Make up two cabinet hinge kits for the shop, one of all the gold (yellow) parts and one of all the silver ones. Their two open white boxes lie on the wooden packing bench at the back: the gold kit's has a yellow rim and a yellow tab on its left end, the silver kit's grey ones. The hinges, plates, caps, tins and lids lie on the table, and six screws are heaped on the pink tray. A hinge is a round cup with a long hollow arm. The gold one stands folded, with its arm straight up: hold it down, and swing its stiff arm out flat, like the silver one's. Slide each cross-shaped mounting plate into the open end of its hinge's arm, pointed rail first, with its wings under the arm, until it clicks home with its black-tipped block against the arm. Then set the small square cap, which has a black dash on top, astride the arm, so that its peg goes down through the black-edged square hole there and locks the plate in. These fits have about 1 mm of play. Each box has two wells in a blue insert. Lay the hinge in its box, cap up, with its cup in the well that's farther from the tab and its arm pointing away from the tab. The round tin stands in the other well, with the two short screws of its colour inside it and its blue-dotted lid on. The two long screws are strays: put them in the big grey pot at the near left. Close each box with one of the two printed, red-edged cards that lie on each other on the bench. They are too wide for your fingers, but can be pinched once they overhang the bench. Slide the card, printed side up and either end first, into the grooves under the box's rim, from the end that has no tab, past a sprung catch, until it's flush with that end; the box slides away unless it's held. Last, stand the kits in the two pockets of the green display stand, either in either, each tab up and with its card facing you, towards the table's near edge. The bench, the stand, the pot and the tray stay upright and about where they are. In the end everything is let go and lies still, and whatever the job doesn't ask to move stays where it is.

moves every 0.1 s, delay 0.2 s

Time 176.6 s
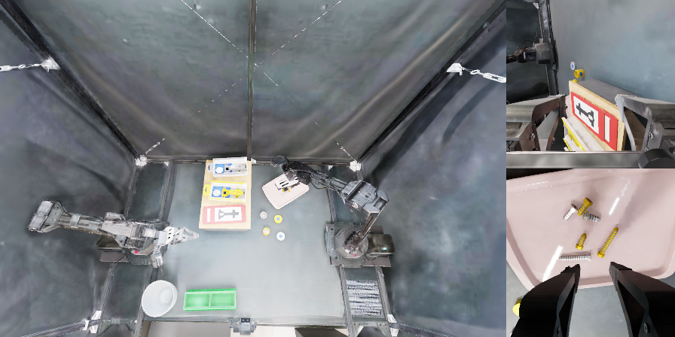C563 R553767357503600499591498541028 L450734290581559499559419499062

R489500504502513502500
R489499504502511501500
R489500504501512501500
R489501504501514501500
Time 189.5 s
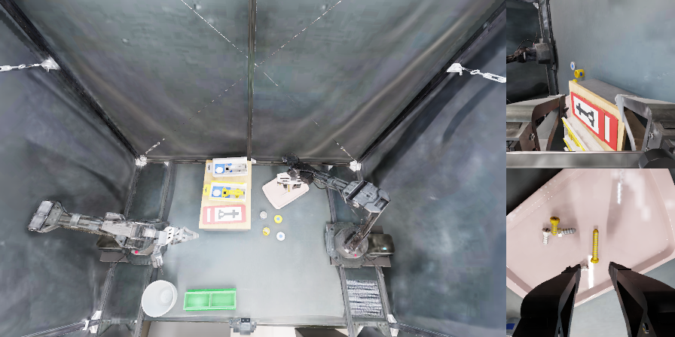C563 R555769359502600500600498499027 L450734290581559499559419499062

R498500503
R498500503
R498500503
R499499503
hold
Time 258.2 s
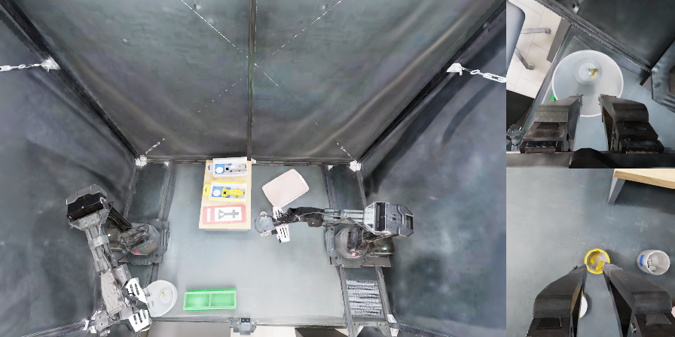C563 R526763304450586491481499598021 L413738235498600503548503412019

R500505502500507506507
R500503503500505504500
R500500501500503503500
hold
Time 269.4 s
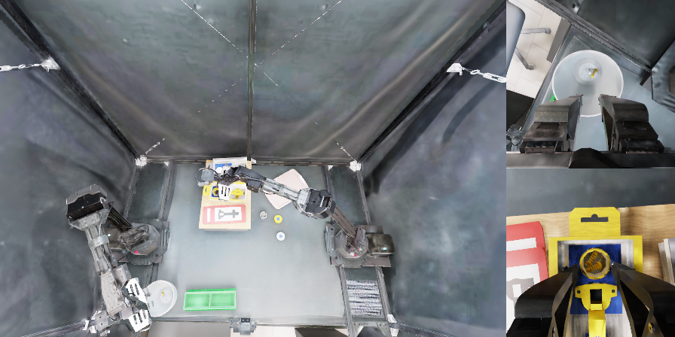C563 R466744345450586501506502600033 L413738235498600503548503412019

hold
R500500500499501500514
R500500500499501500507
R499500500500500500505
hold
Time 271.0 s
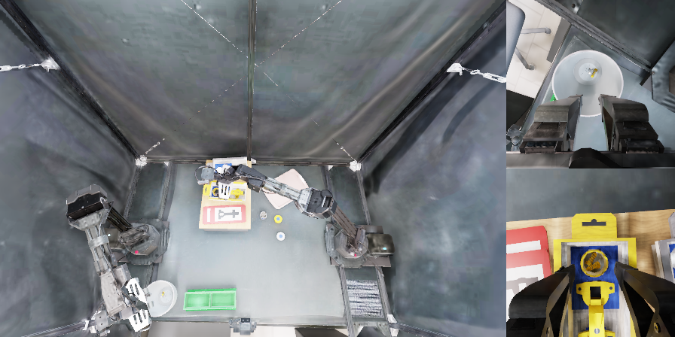C563 R465738345447584503507501600039 L413738235498600503548503412019

R507457495510506511500
R519461487511505511514
R529470481510505509514
R533479482509504508508
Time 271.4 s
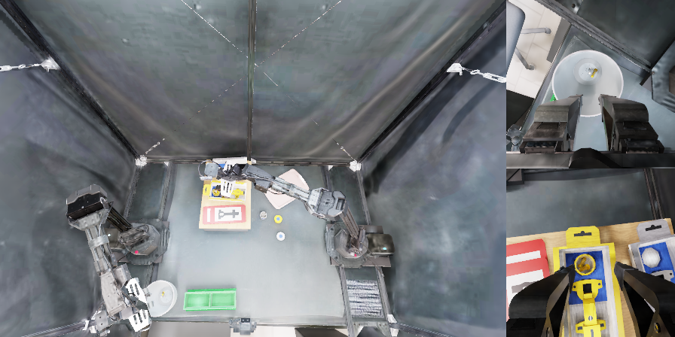C563 R467726347438577515514493599042 L413738235498600503548503412019

R534495484508503506500
R535508485507501504500
R536515484507501504500
R525511487505500503500
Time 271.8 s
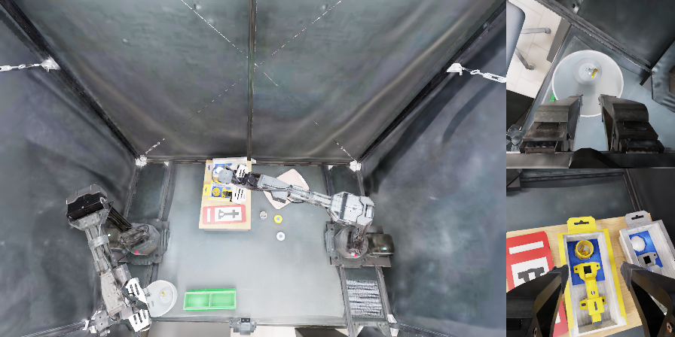C563 R478721342433570526521484596053 L413738235498600503548503412019

R523514487504498503500
R526521487504498503500
R531524486504498504500
R522518487503498502500
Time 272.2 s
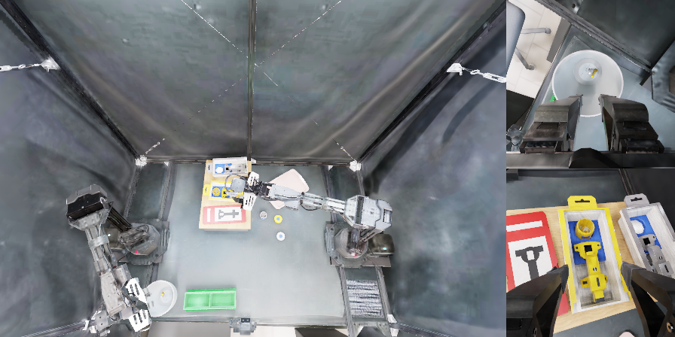C563 R488726339431565531522479595053 L413738235498600503548503412019

R521520487502496502500
R525526486502496503500
R529530487502496504500
R520522490501496502500
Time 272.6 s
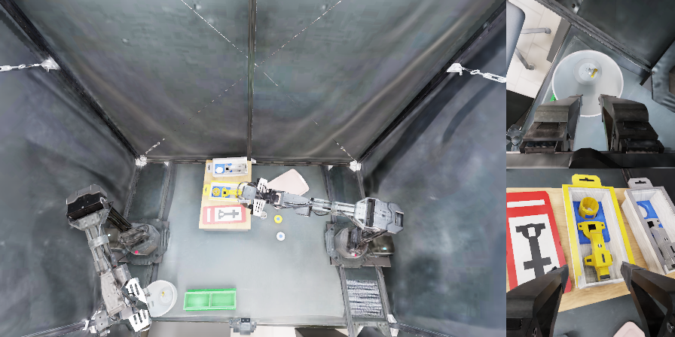C563 R496732336427561531521477595053 L413738235498600503548503412019

R521523491500496502500
R526529491498496502500
R530534490496496503500
R522525493497497501500
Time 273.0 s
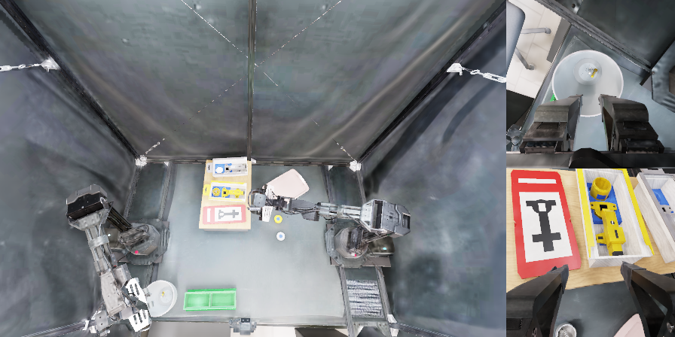C563 R503740332423557528517476595053 L413738235498600503548503412019

R522527493497495500500
R525532490495495500500
R527535489494495501500
R522529491494497500500
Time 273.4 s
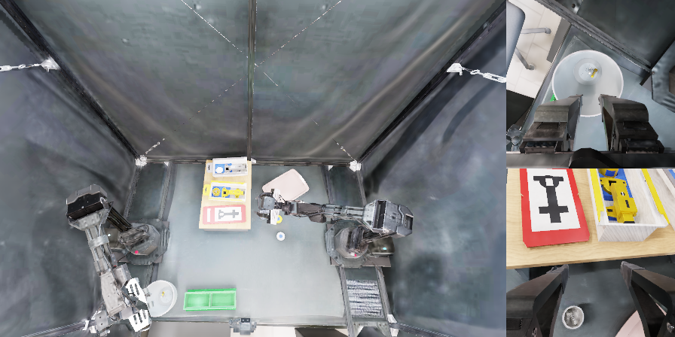C563 R510747330420555523515481597053 L413738235498600503548503412019

R519528492493498499500
R517528492492498498500
R517529493493498498500
R515526494494499498500
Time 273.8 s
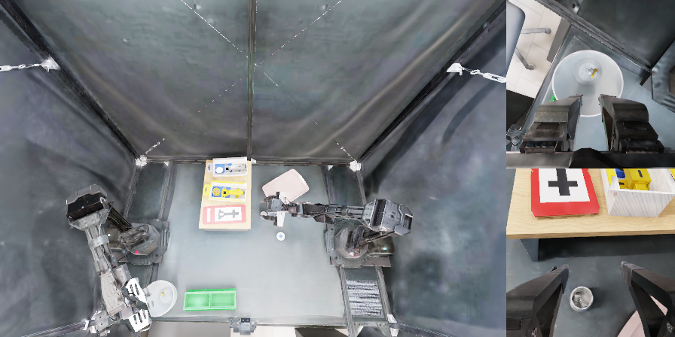C563 R516754327417554517512487598053 L413738235498600503548503412019

R514523494494499498500
R512520494495499497500
R512519495495499497500
R511519494495499497500
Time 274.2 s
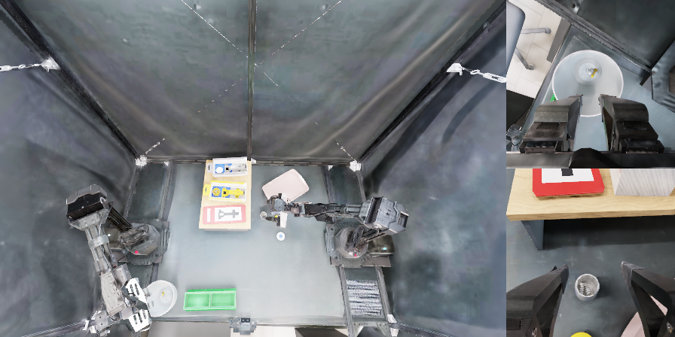C563 R519759326417554512510493599053 L413738235498600503548503412019

R512519494495500497500
R512518494495500498500
R510516495496500498500
R508514496497500497500
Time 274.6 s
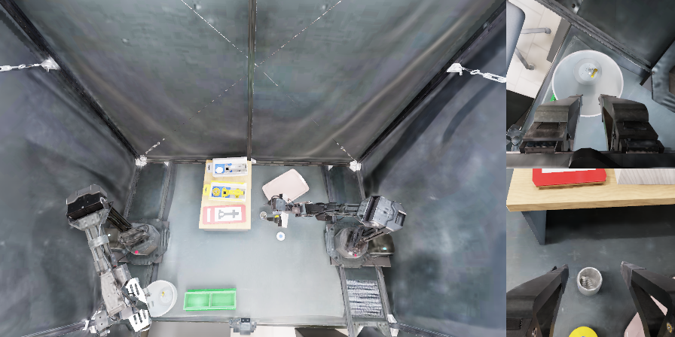C563 R520761326416554510509496599053 L413738235498600503548503412019

R507512496498500497500
R508512496498500497500
R508512496498500497500
R507511496498500497500
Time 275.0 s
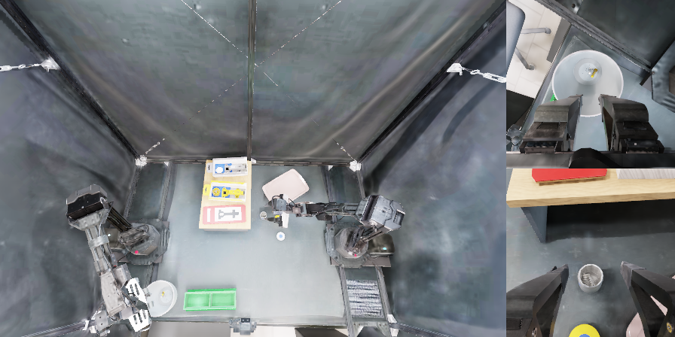C563 R521762326416554509509497600053 L413738235498600503548503412019

R505508497
R503505498
R502503499
hold
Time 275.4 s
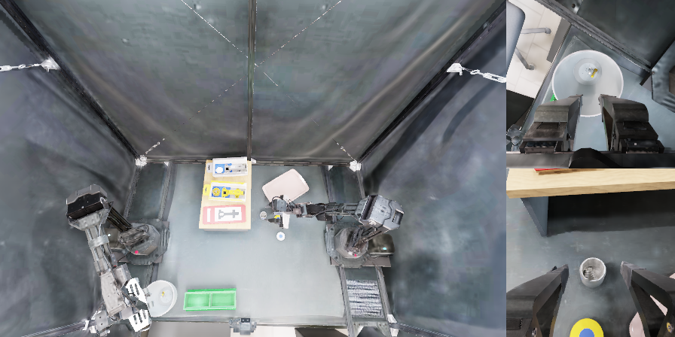C563 R522764325417555508509498600053 L413738235498600503548503412019

hold
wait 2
R496507500499500499500
R492513500499499498500
R491514500499499498500
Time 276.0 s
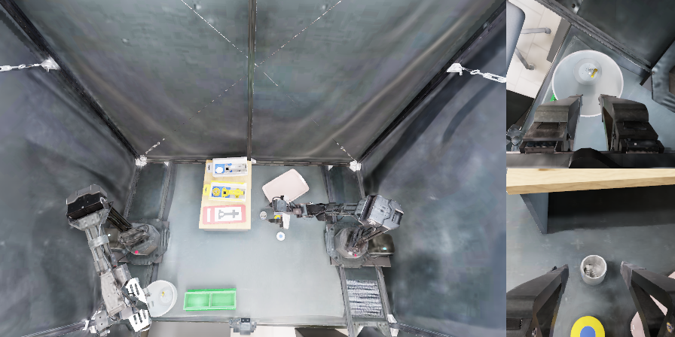C563 R523765325418556508509499600053 L413738235498600503548503412019

R489510501499498499500
R491504499
R492499500
R493495500501499501460
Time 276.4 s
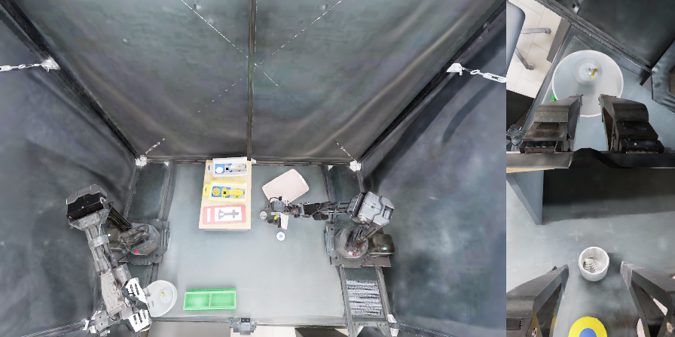C563 R522771325420560506509502600053 L413738235498600503548503412019

R494495500501499501460
R494495500502499501460
R494495500502499502467
R495495500501499502467
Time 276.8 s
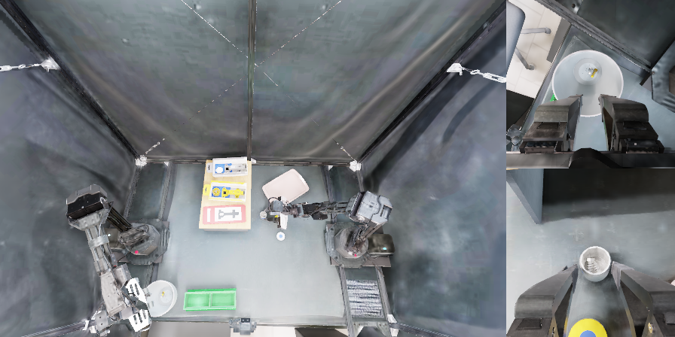C563 R522772325421560506509502600033 L413738235498600503548503412019

R497497499501500501467
R498490500502500502490
R498482500503500504490
R497467503508501505490
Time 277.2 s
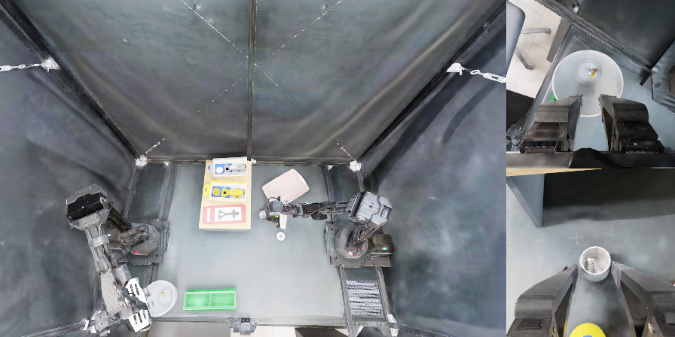C563 R521771325420559506509501600033 L413738235498600503548503412019

R497458504512502504490
R494449506514504503490
R492445510515506502490
R485442517512508502490
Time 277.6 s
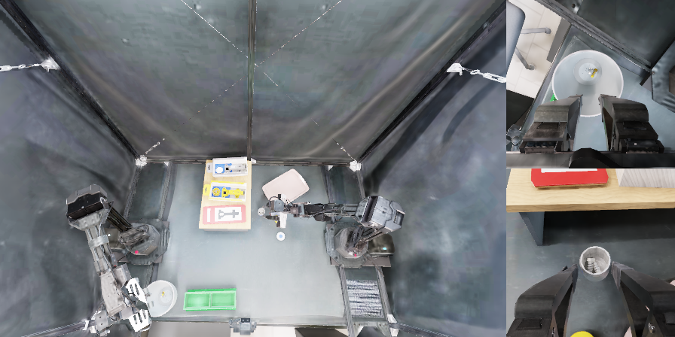C563 R519759326417554513510491599033 L413738235498600503548503412019

R480442521509509501490
R475446527505509500490
R471450530503509499490
R472460531501508498490
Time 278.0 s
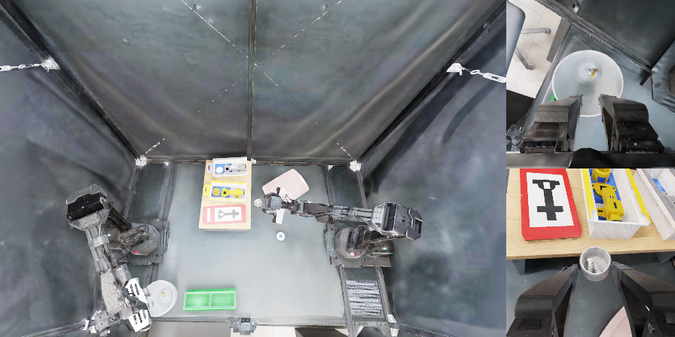C563 R513740332418550528518475595033 L413738235498600503548503412019

R477474523498504497490
R473475525495504498490
R470477528492504499490
R470478533492504499490
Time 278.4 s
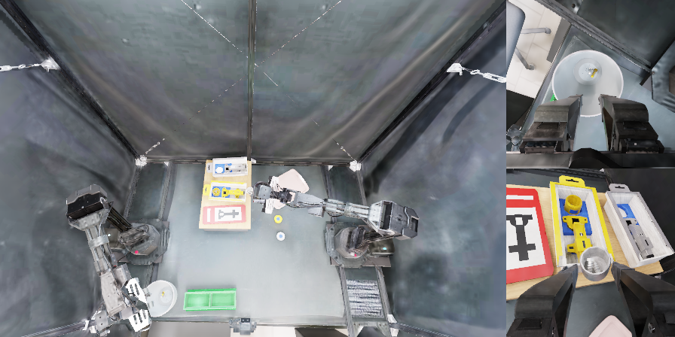C563 R503727341422552535522471593033 L413738235498600503548503412019

R473483533493503498490
R482487522495502499490
R482490522495500499490
R477490526495498500490
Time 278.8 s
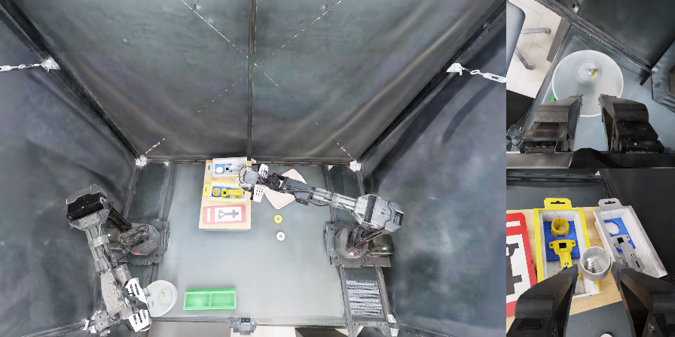C563 R493721349425557533524478594033 L413738235498600503548503412019

R473489531494498500490
R483491524496500500490
R482493524496498501490
R476496525495495502490
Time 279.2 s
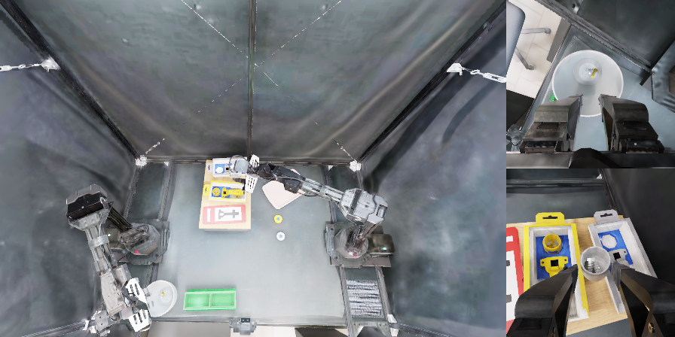C563 R485720357425561527521483596033 L413738235498600503548503412019

R473497531494494502490
R484495525495498502490
R484499523496496503490
R480504523496492503490
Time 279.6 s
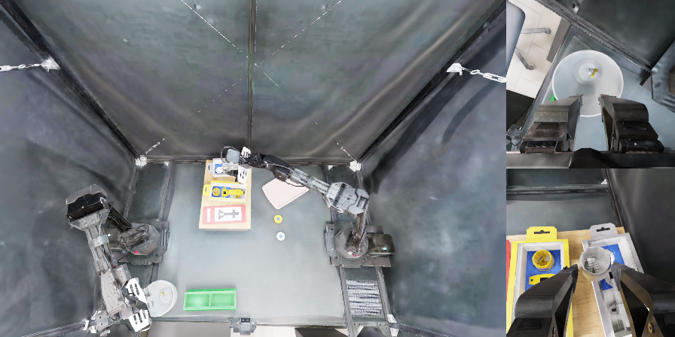C563 R476721364424562519515489598033 L413738235498600503548503412019

R479507523495491503490
R487501522496494504490
R492501517497495504490
R493501511497494504490
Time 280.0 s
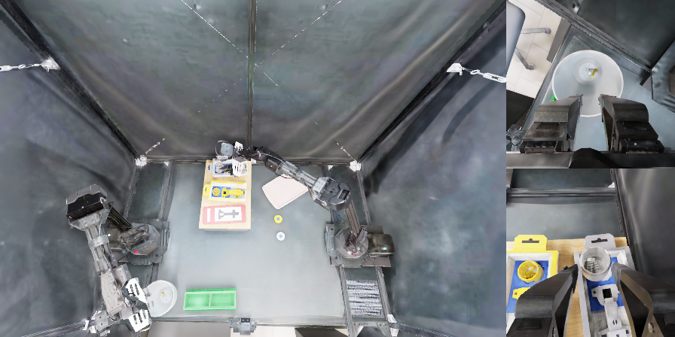C563 R469726370422562508506495600033 L413738235498600503548503412019

R495503508497495503490
R497500507498496503490
R498498507499497503490
R499496507499497503490
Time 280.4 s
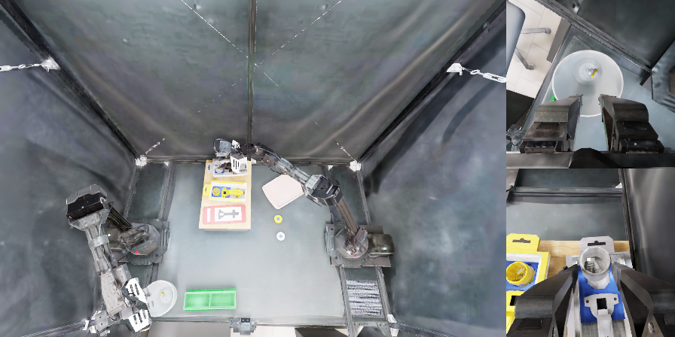C563 R466731373421561500499499600033 L413738235498600503548503412019

R500492507499498502490
R502492506499498502490
R502494505499498503490
R502495505499498503490
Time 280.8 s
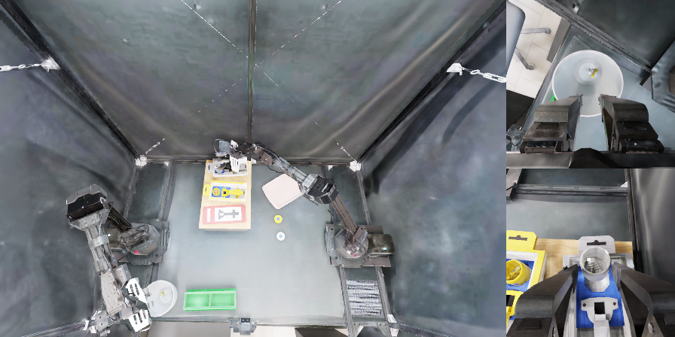C563 R465734374421561495494501600033 L413738235498600502548503412019

R502492506
R502490505
R502488504
R502487505
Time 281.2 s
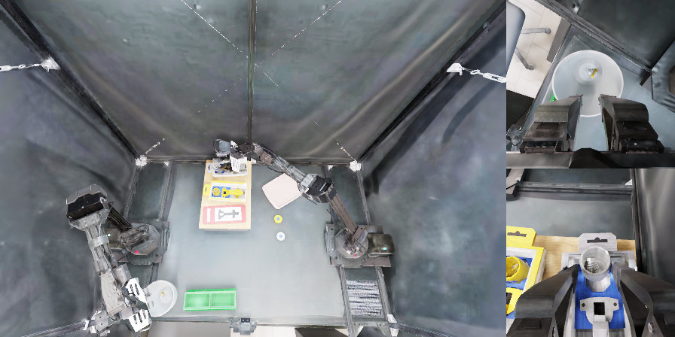C563 R465736374421561492492503600033 L413738235498600502548503412019

R502487505
R502487505
R502488504
R502490503
R501493501
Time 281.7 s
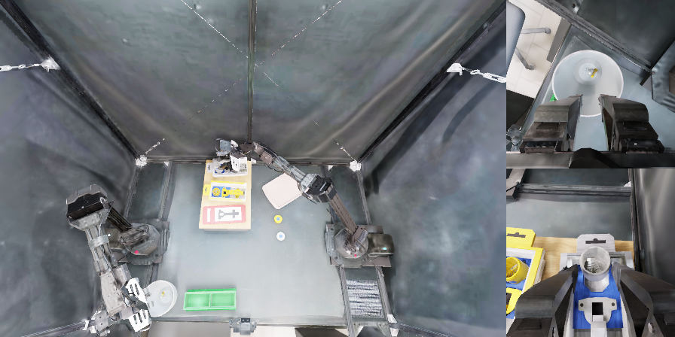C563 R465735375420560492492503600033 L413738235498600502548503412019

R500493499
R500493499
R500493499
R500495499
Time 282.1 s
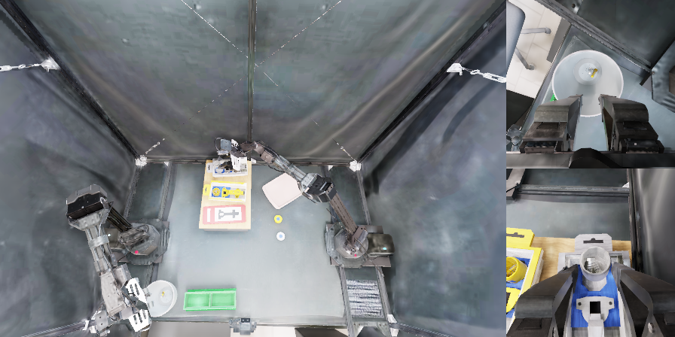C563 R465735375420559492492503600033 L413738235498600502548503412019

R500497499
hold
hold
hold
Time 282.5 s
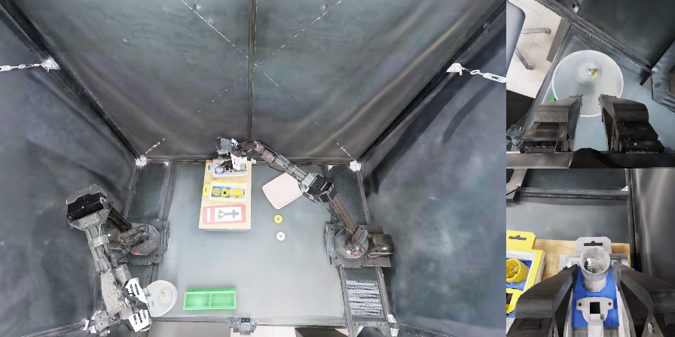C563 R465733375419559493492502600033 L413738235498600502548503412019

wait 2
R501507500
R502514500499500499490
R502516499
R502515500499500499490
R502513501
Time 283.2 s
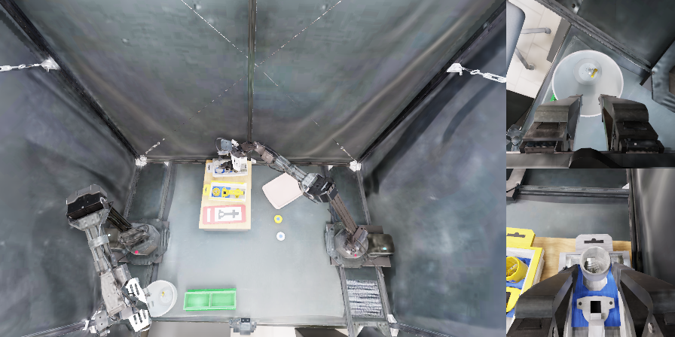C563 R466735375420559492492502600033 L413738235498600502548503412019

R502511501499500499490
R502510501
R502511501
R502513501
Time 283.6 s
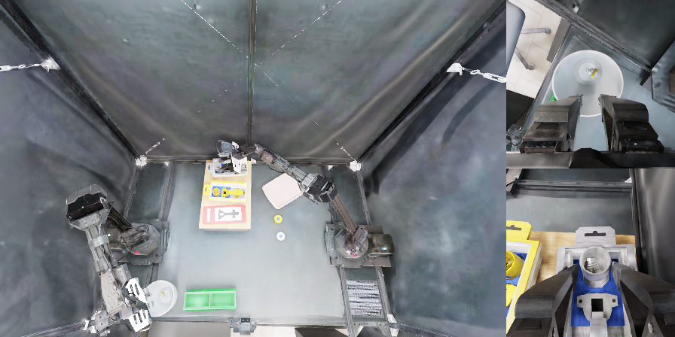C563 R466739375420559492492503600033 L413738235498600502548503412019

R502511501
R502508501
R502505502
R501503502
